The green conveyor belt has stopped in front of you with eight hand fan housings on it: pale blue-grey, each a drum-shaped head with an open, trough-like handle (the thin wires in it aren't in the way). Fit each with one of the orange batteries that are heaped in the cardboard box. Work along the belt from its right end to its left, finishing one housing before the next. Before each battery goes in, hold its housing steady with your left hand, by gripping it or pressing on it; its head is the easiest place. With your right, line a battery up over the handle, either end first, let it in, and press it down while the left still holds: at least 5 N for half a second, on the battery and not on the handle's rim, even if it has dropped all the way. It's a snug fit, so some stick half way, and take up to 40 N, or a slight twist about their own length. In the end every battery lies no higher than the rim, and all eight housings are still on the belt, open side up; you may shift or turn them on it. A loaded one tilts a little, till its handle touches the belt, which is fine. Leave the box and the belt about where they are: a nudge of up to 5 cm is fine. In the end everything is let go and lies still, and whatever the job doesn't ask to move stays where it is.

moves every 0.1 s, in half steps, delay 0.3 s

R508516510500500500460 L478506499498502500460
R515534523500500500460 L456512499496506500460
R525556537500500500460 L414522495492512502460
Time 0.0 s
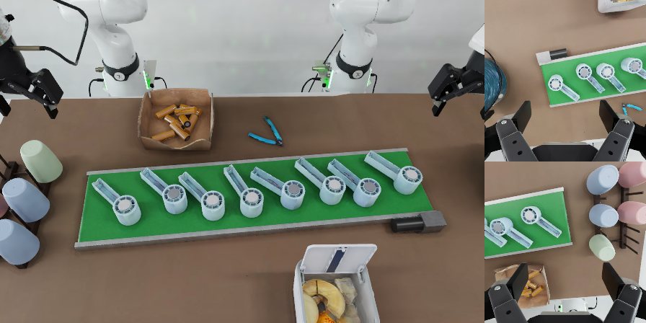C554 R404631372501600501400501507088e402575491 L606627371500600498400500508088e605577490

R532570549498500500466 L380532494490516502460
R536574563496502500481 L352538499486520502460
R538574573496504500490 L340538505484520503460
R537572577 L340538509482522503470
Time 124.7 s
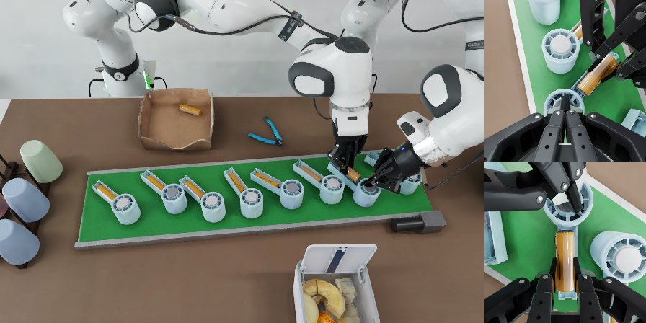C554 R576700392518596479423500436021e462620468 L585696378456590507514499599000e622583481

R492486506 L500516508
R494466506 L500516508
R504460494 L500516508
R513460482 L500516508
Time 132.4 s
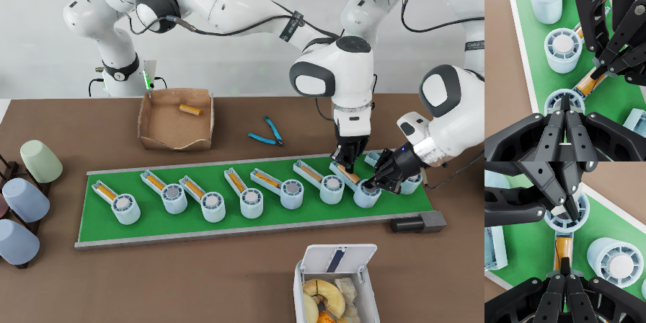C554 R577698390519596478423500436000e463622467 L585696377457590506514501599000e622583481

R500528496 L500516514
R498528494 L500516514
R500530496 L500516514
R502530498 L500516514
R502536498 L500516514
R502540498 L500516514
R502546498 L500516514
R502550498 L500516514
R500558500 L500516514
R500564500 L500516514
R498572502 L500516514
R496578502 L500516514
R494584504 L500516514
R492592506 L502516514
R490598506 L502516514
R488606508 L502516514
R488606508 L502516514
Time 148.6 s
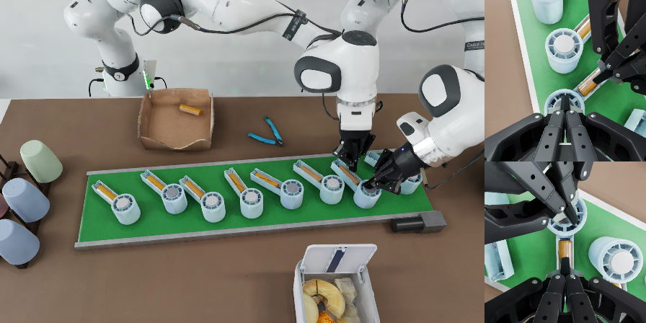C554 R579696389517595474416500445000e465623469 L585696377457590505514501599000e622583481

R500522502 L501516516
R502526502 L501516516
R504524502 L501516516
R504522500 L501516516
R506520500 L501516516
R504520500 L501516516
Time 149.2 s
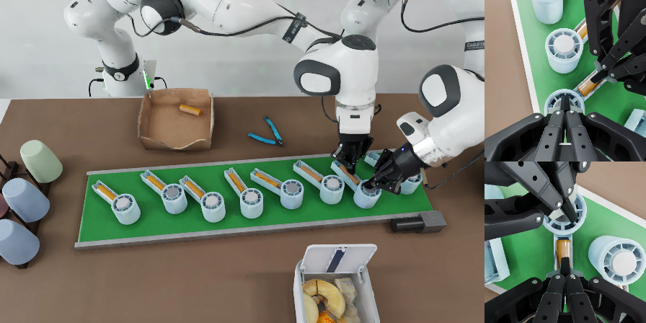C554 R578699389516595474416499446000e465624468 L585696377457590505514501599000e622583481

R504520500 L501516516
R502522500 L501516516
R500530502 L501516516
R498536504 L501516516
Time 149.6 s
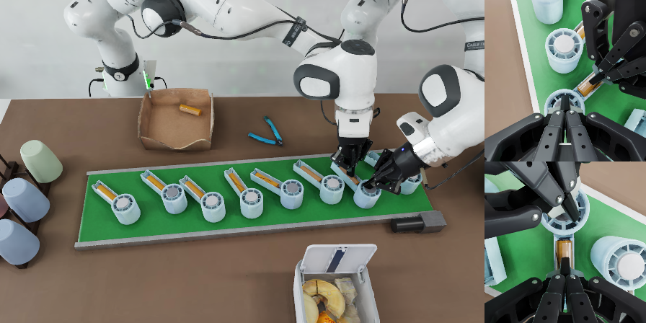C554 R578701389516595474416500445000e465626468 L585696377457590505514501599000e622583481

R496544504 L501516516
R494550506 L501516516
R492558508 L501516516
R490564510 L501516516
R488572512 L501516516
R486578514 L501516516
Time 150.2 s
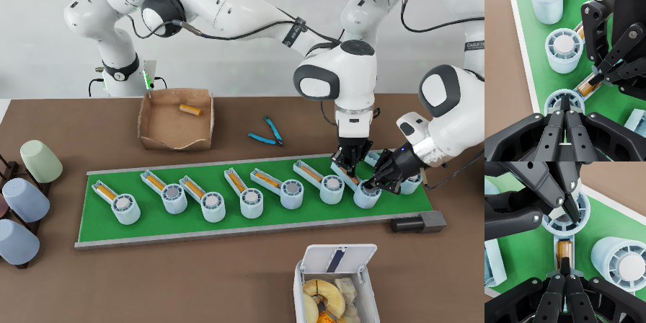C554 R579701389517595474416500445000e465625468 L585696377457590505514501599000e622583481

R486578514 L501516516
R486578514 L501516516
R492548508 L501516516
R498518504 L501516516
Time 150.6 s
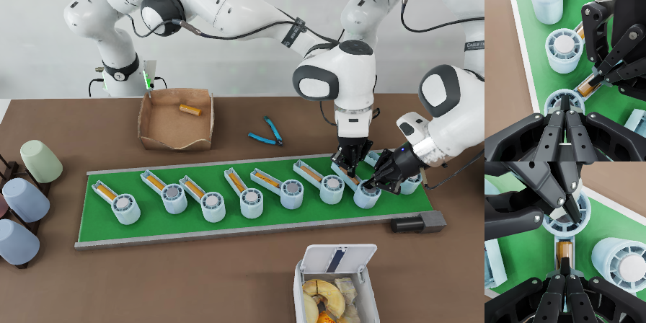C554 R579702389517595473416500446000e465625468 L585696377457590505514501599000e622583481

R498520504 L501516516
R498520504 L501516518
R498520504 L501516518
R498520504 L501516518
R498520504 L501516518
R498520504 L501516518
R498520504 L501516518
R498520504 L501516518
R498520504 L501516518
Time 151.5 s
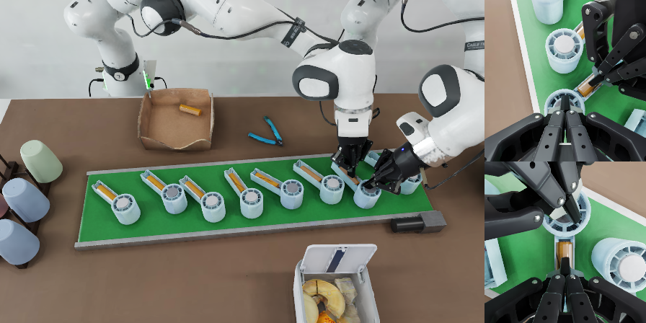C554 R579701389518595473416500446000e465624468 L585696377457590505514501599000e622583481

R498520504 L501516518
R498520504 L501516518
R498520504 L501516518
R498520504 L501516518
R498496504 L501516518
R498474504 L501516518
R482436513502504502528 L503494518
R465400525500510500528 L503472518
R432398546498526502528 L527452525504500498500
R398410567498540504515 L549432532504500496500
R357440589496558510500 L581436539502500494500
R328464604496572512500 L601444543500500492500
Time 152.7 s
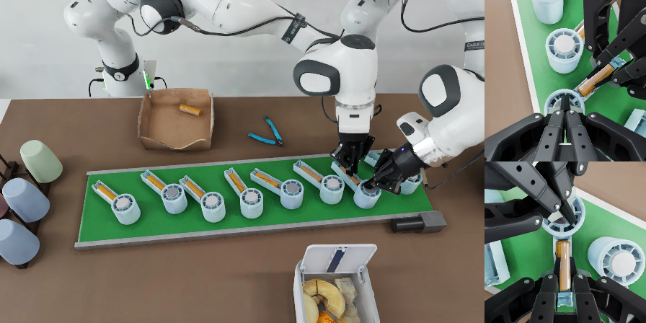C554 R578696389517595472414500448019e464622469 L585696377457590505514501599000e622583481

R310478610496582514500 L606456548500500494500
R304484611496588514500 L604470552502500496500
R306484605496592514500 L592482553502500496500
R315484600496594512500 L582490551
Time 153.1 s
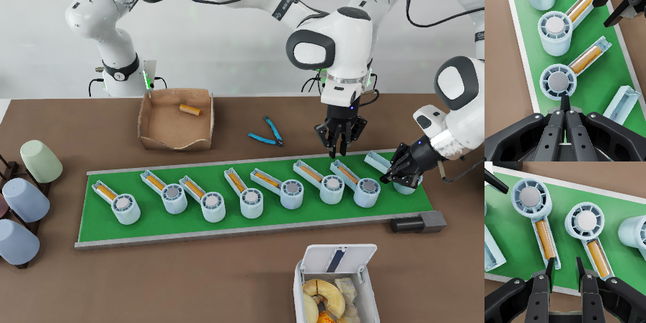C554 R565689398505594467403496476028e459607477 L597692379460592506516501599000e621581484

R323484594498594512500 L555498544
R331484590498594510500 L533504537
R337484589500594510500 L513496530
R341488593504594508500 L503488522
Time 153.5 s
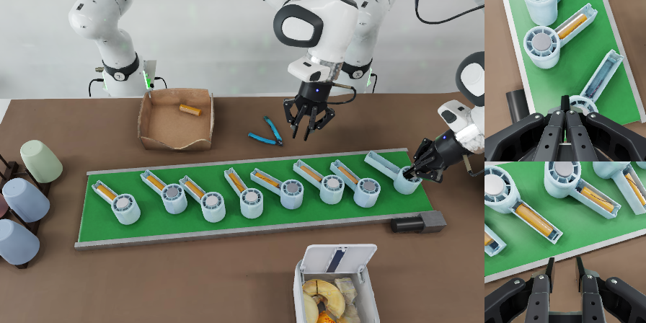C554 R541689412481593469404488524028e452595487 L612694383462592505516501599000e621580487

R343488597508594506500 L501482516
R345488599508596504500 L502480512
R342488603510596502500 L502480512
R340488607510596502500 L502480512
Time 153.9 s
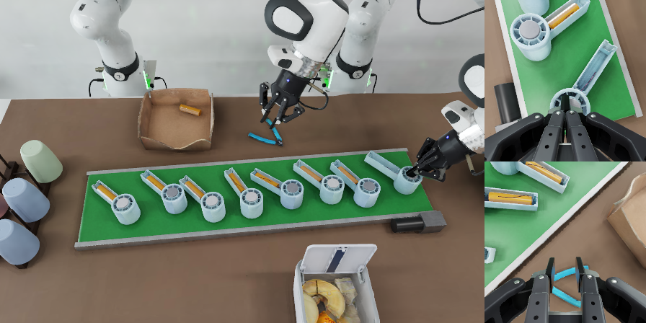C554 R520688423461590481427482566028e447589491 L615696386462592507516500599000e622580487

R336488612512596500500 L502482512
R332490618512596498500 L500486512
R330494620514592496500 L496490510
R328500624514588494500 L494496506
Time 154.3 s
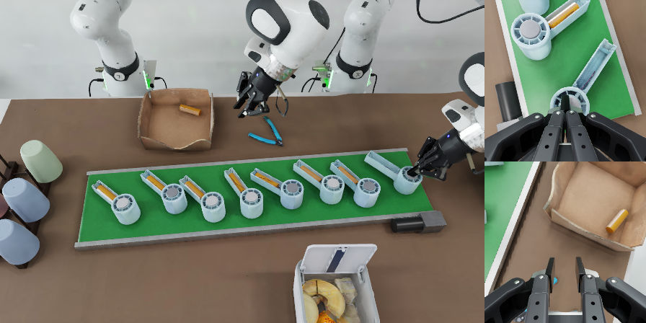C554 R500688434452588505468478592028e439585492 L616695386463593506516500599000e621580488

R350532615512576492500 L494500502
R374566606510566490500 L494502498
R417590583506544488500 L496502496
R450602564506528490500 L498502496
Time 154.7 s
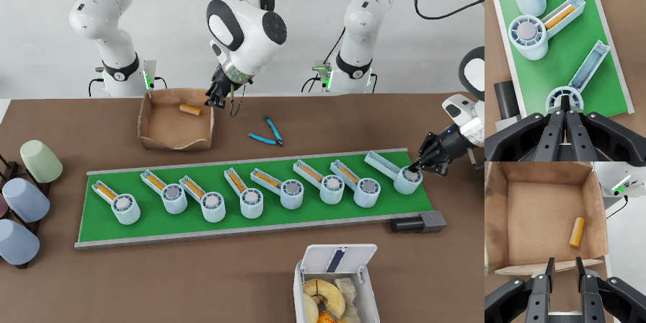C554 R478688446456585529512474596028e425578494 L616693388464593506516500599000e619579490

R474586547504516492500 L498502496
R489568536504510492500 L498502496
R495544526502508494500 L498502496
R497526522502508494500 L498502496
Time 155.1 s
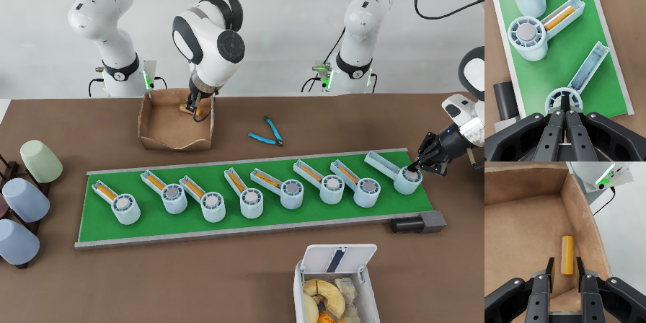C554 R466699454465585539530471591028e416576495 L615693388463593506516499599000e619579490

R497512522502506494500 L498502496
R499506522504506492500 L498502496
R499504522504506492500 L498502496
R499504522504506492500 L498502496
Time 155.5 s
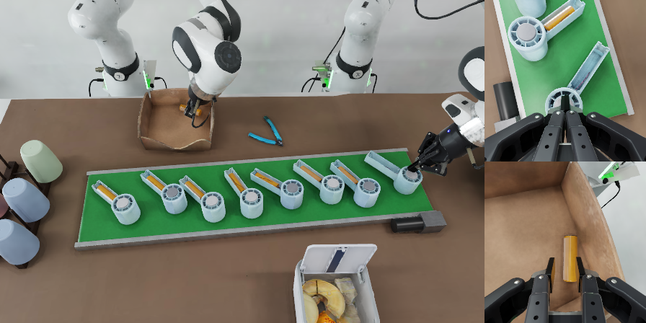C554 R465706455465585539532472591028e418576494 L615693388463593506516500599000e619579490

R495504518502504494500 L498502496
R494502514502504494500 L500500496
R494496510 L500500496
R496492506 L500498494
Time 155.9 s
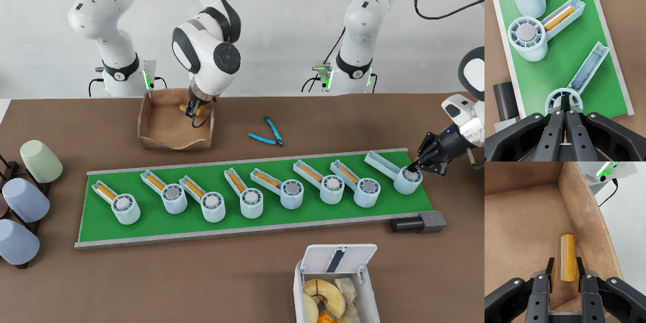C554 R466707456466585540533470590028e418576494 L615693388463593507516499599000e619579490

R496490502 L500498494
R498492500 L500498494
L500498496
hold
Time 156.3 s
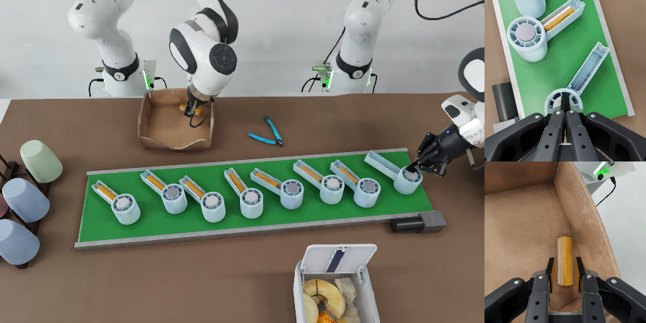C554 R465707458468585542534469589028e417576495 L615694388462592507516499599000e619579489

hold
R500504498
R500504498
R500504498
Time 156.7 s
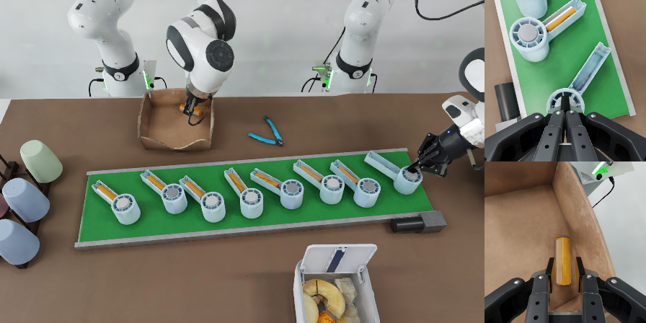C554 R465706458470586542534469589028e415576495 L615693387462592506516500599000e619579489

R500504498
R500504498
R500504498
R500504498
R502514500 L500506500
R504524502 L500512500
R504528504 L500516500
R506526506 L500518500
R506522506 L502518500
R508520506 L504518498
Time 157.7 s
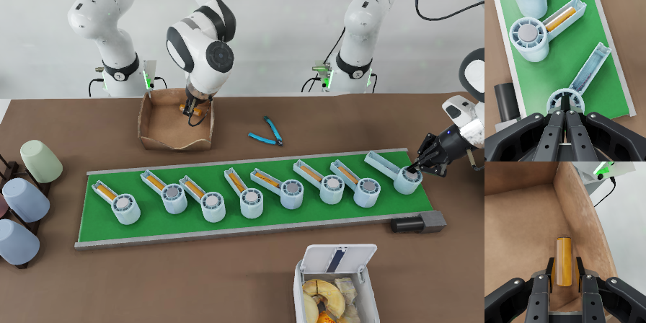C554 R465707458469586541533469589028e416576495 L615694387462592507516500599000e620579489

R510518506 L504518498
R510518508 L506518498498500494500
R510518508 L506516498498500494500
R510518510 L506514498498500492500
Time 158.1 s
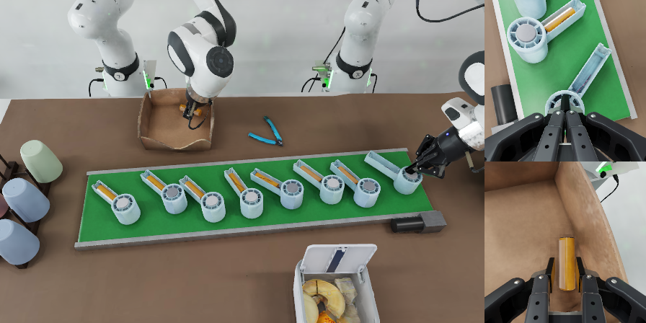C554 R464710458469586542534469589028e418576494 L614695388460592507516499599000e621579488

R512518510 L506514498498500492500
R512518510 L506512500498500492500
R510514508 L506512500498500492500
R510510508 L506512502498500492500
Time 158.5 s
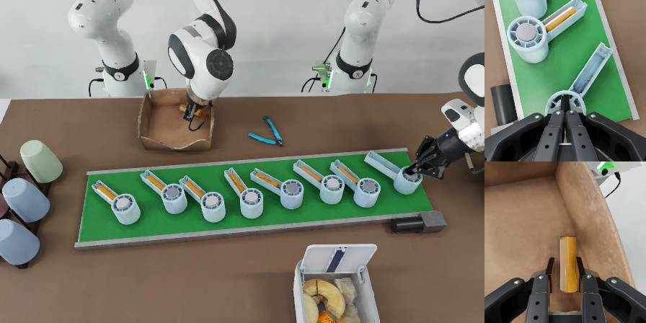C554 R465713459469586542534469589028e419577494 L614696387460591507516499599000e621580488

R508508506 L506510504
R508506506 L506510506
R508506504 L506510506
R508506504 L506510506
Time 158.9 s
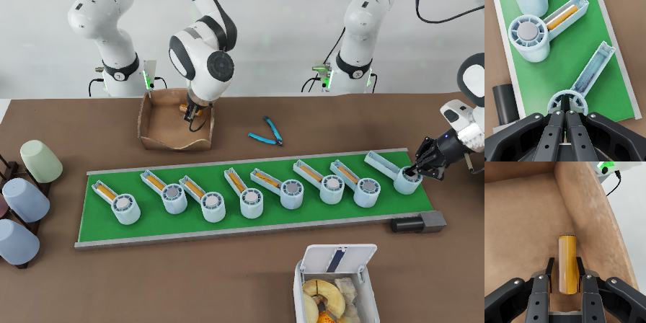C554 R465714459469585542534469589028e420577493 L614696387461592506516500599000e621580488

R508504504 L506510506
R506504504 L506510506
R504500502 L506510506
R504500502 L506510506
R504500502 L506510506
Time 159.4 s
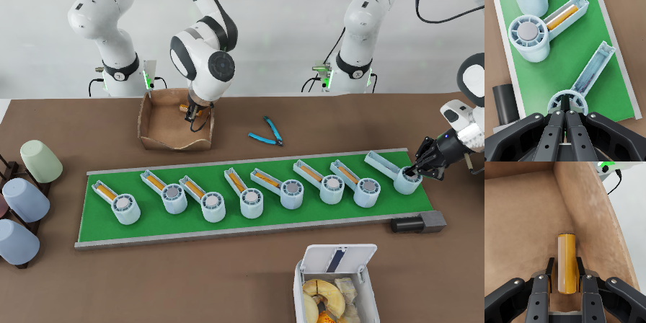C554 R465714459469586542533469589028e420577493 L614696387461592506516500599000e621580488

R504500502 L506510506
L506510506
L506510506
R502500500500500500472 L504512506
R502500500500500500472 L504512506
R502500500500500500472 L502514506
R500500498498500502479 L500516508
R498478494498500502479 L500516508
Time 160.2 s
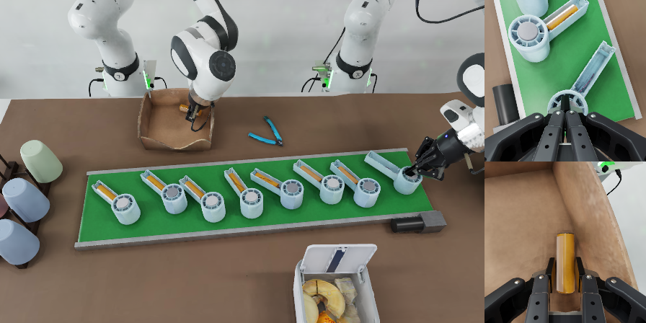C554 R466714460469586542533469589025e420577493 L614696387461592506516500599000e621580488

R496454490498500502479 L500516508
R493408482 L500516508
R489366476 L500516508
R501334462496482502490 L500516508
R514322448492464504490 L500516508
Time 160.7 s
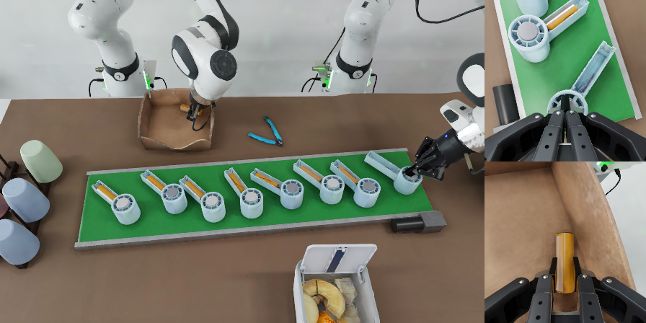C554 R467713460469585542533468589021e420577494 L614696387461592506516500599000e621580488

R554356438488444504490 L500516508
R590398433488428506490 L500516508
R618444430486418510490 L500516508
R633474422486410514490 L500516508
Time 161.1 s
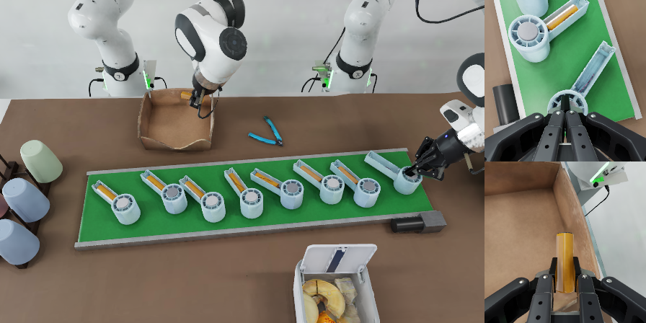C554 R470694456465585539524468592021e416576496 L614696387461592506516500599000e621580488

R637490415485408516490 L500516508
R637492411483406515490 L500516508
R633484408484406513490 L500516508
R631476408482406509490 L500516508
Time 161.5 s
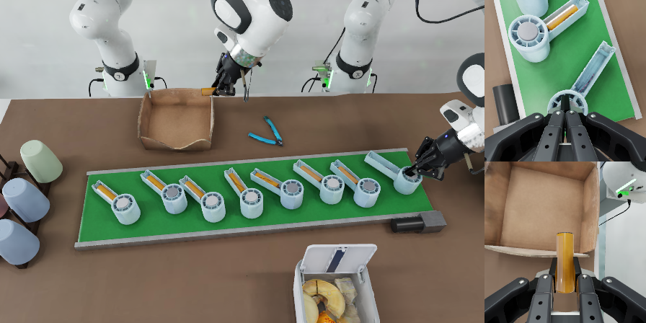C554 R489685450455588516485475596021e425578496 L614696387461592506516500599000e621580488

R631470410482406503490 L500516508
R629466412482406501490 L500516508
R627464414482408499490 L500516508
R627462414482408497490 L500516508
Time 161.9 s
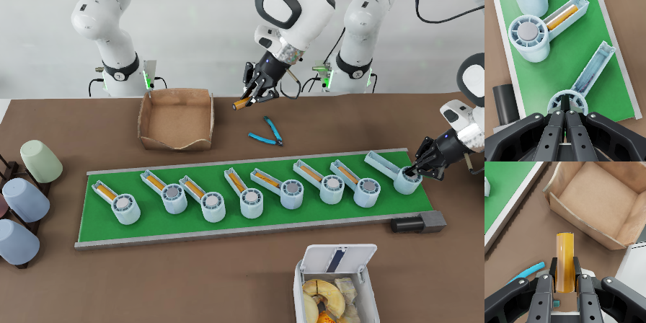C554 R511687441452586486442480579021e441585495 L614696387461592506516500599000e621580488

R629464416482406495490 L500516508
R629464416482406495490 L500516508
R631464418482406495490 L500516508
R631466416484406493490 L500516508
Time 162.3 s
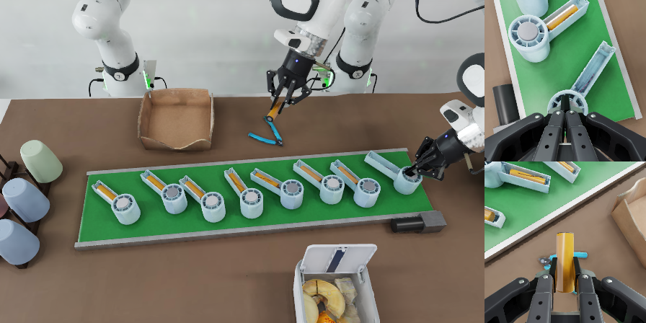C554 R532687432468586460411487543021e446588496 L614696387461592506516500599000e621580488

R637466415484406493490 L500516508
R641466411486408492490 L500516508
R647466409486410492490 L500516508
R653466409486414492490 L500516508
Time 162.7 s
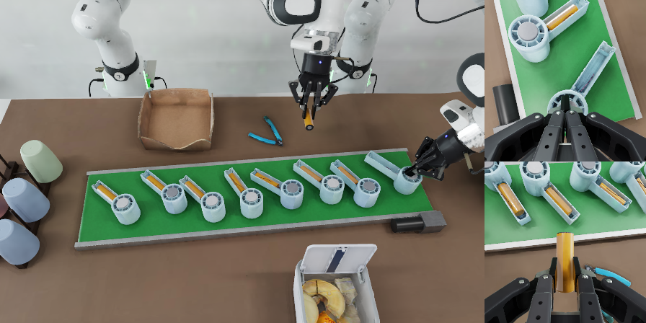C554 R554686425497585447400494496021e449590494 L614696387461592506516500599000e621580488

R657470409486420492490 L500516508
R661478411490426492490 L500516508
R645496415492448492490 L500516508
R631512418494466494490 L500516508
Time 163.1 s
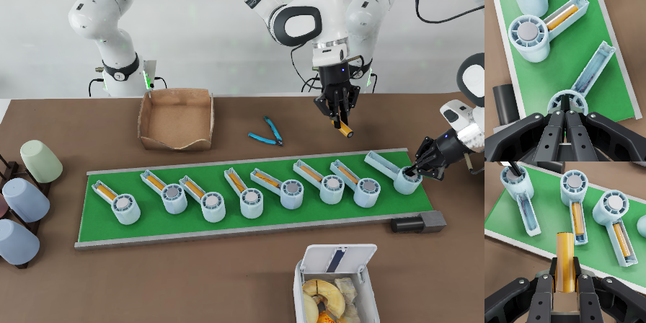C554 R576684416527582450413499451021e453596487 L614696387461592506516500599000e621580488

R603528427494482496490 L500516508
R584536439494490498490 L500516508
R556530450494494500490 L500516508
R537518457494496500490 L500516508
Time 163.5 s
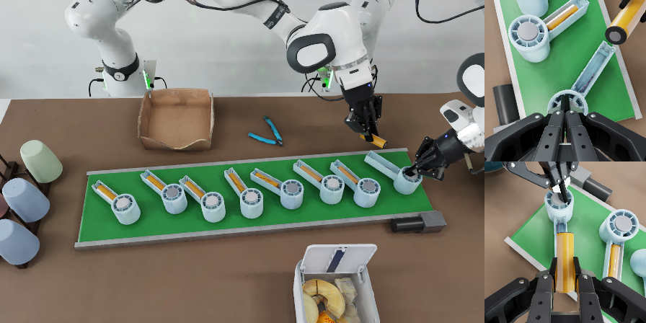C554 R594687408542581459428501430021e460609477 L614696387461592506516500599000e621580488

R521496467494498500490 L500516508
R513480472494498502490 L500516508
R507468478494498502490 L500516508
R503468482494496502490 L500516508
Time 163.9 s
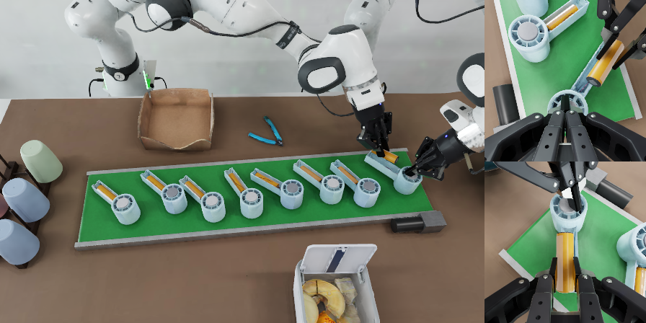C554 R603696403544580460430502428021e467623473 L614696387461592506516500599000e621580488

R501470484494496502490 L500516508
R500474486494496504490 L502516508
R498478486 L500516508
R498484490 L500516508
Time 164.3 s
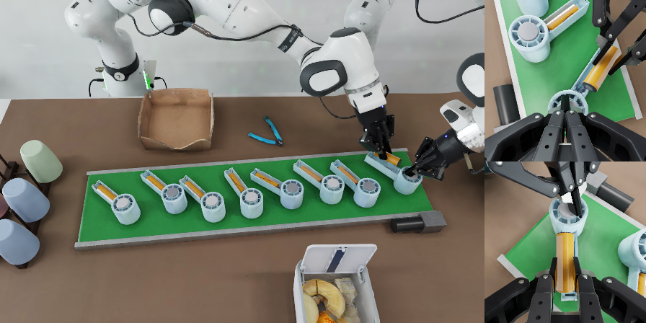C554 R604696402545579459430502429021e468626472 L614696386461592506516500599000e621580488

R498492496 L500516508
L500516508
L500516508
L500516508
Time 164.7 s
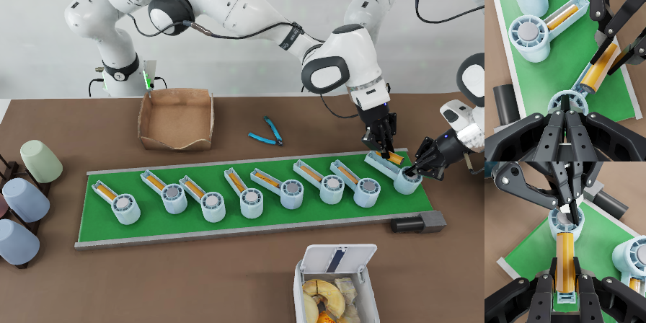C554 R604693400544579458431500428021e468626472 L614696386461592506516500599000e621580488

L500516508
R498514500 L502516508
R496526500 L502516508
R496530502 L500516508
R496530502 L500516508
R496524500 L500516508
R498518500 L500516508
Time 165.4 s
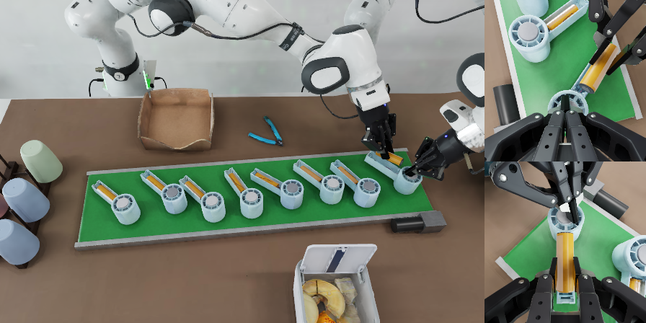C554 R604695400544580458431499427021e468626472 L614696386461592506516500599000e621580488

R496512498 L500516508
R496510498 L500516508
R496506498 L502516510
R496504498 L502516510
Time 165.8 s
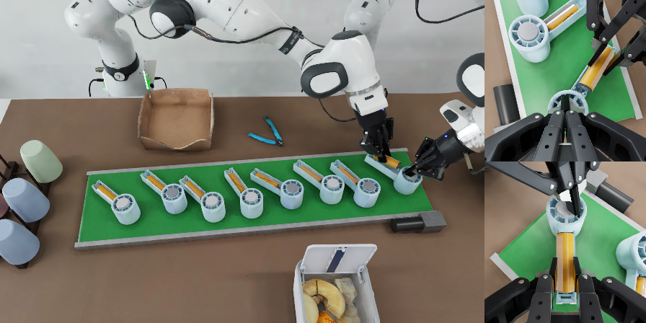C554 R604698400543580459431499427021e468627472 L614696386461592506516500599000e621580488

R496502500498502496514 L502516510
R496502500498502496507 L502516510
R496500498498502498507 L502516510
R494500500 L502516510
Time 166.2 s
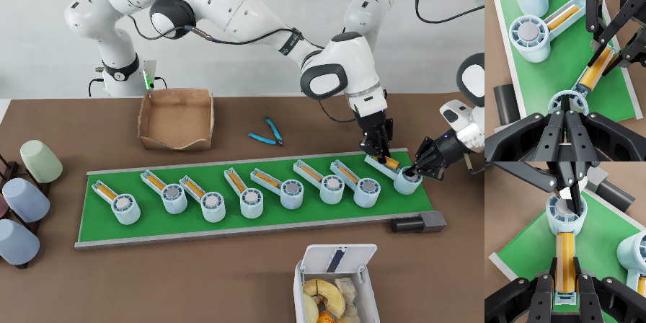C554 R604699400543580459431500427021e468628472 L614696386461592506516500599000e621580488

R494482500 L502516510
R494464500 L502516510
R502460494 L502516510
R510462486 L502516510
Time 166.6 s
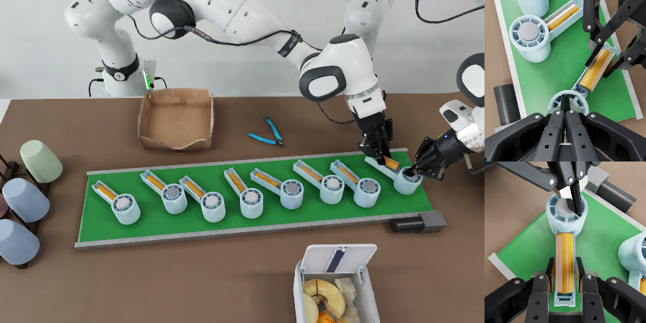C554 R604700400545579458432500427028e468628471 L614696386461592506516501599000e621580488

R508476488 L502516510
R510486490 L502516510
R510498496502498502472 L502516510
R510504500502498502472 L502516510
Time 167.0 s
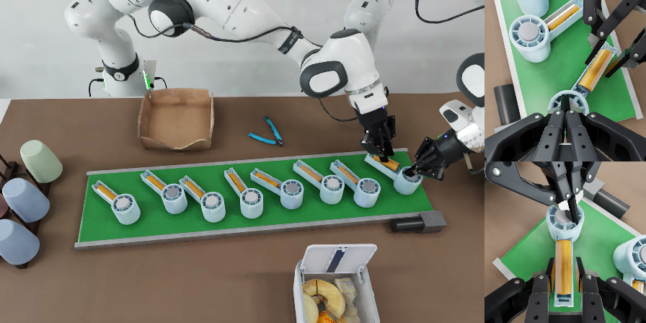C554 R604695399545578457431500428028e468626472 L614696386461592506516501599000e621580488

R510516500502498502472 L502516510
R510526500502498502488 L502516510
R512532500 L502516510
R512534500 L502516510
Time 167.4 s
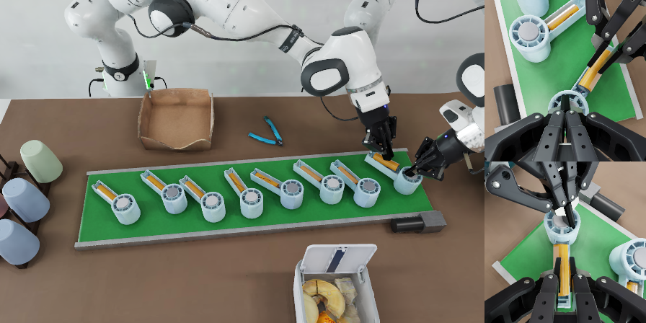C554 R604694398544578457430500428006e468627472 L614696386461592506516501599000e621580488

R514530498 L502516510
R512532498 L502516510
R512536498 L502516510
R512540498 L502516510
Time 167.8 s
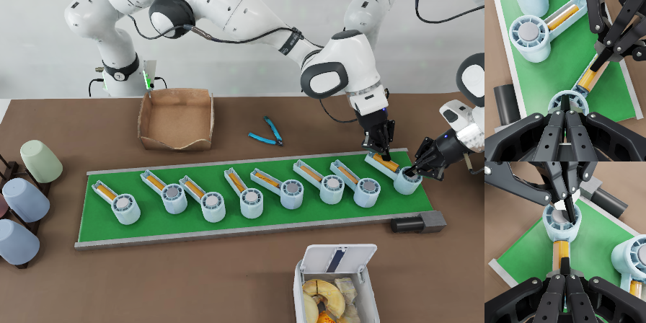C554 R604696398544579457430500428000e468627471 L614696386461592506516501599000e621580488

R512546498 L502516510
R512550498 L502516510
R508558500 L502516510
R506564500 L502516510
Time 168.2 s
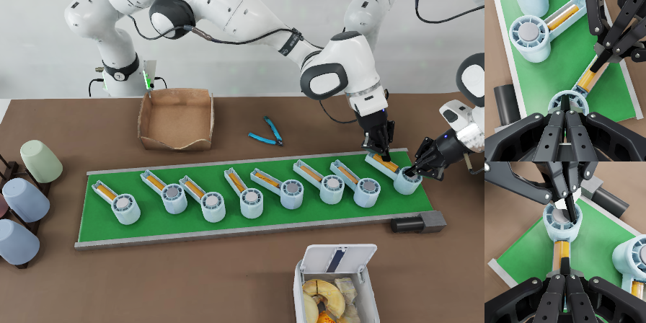C554 R604697398544579457431500428000e468628471 L614696386461592506516501599000e621580488

R506566502 L502516512
R502558502 L504516512
R498564504 L508518512
R496570506 L508518512
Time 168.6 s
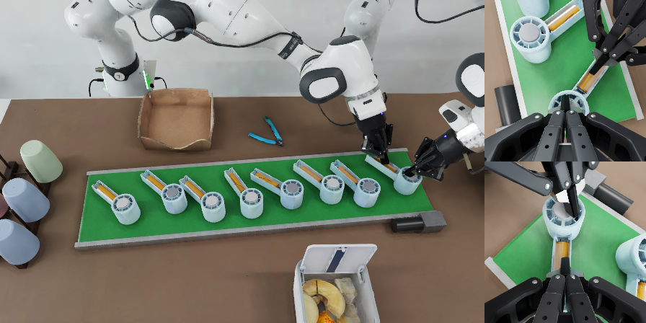C554 R604700398545579457431500427000e469629471 L614696386462592506516501599000e621580488

R494578508 L508518512
R490586510 L508518512
R490586510504502504500 L508518512
R490586510506502506500 L510518512
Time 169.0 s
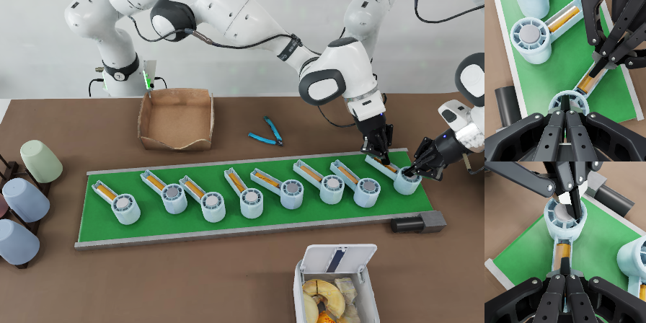C554 R605700398546577457431500427000e469630471 L613696386462592506517501599000e621580488

R496554506506502506500 L510518512
R502512496504502508500 L512520514
R502512496504502508500 L512520514
R502512496504502508500 L512520514
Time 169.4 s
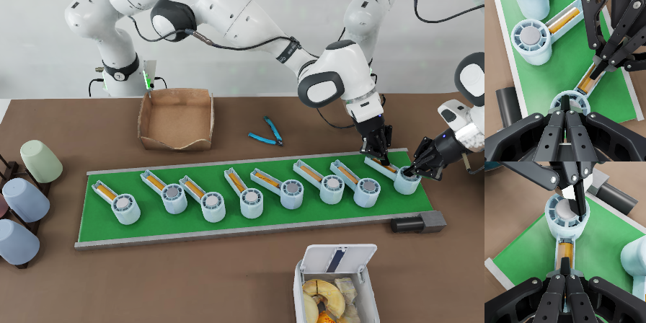C554 R605702399547577457432501427000e469630471 L613696386462592506517501599000e621580488

R506514500504500506500 L511518516
R506516500504500504500 L509518516
R508516502504498504500 L509518516
R506518502504498504500 L507518516
